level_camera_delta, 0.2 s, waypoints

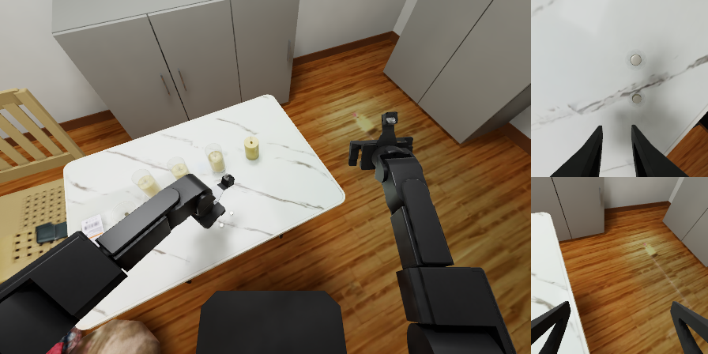R 288 509 396, 7 53 85, 99 -12 0, 99. L -157 631 232, 0 100 3, 76 2 -65, 27. Base. Camera 686, 0 87 50, 100 0 0

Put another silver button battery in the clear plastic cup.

R500500500 L508508500501502501501 B500500500
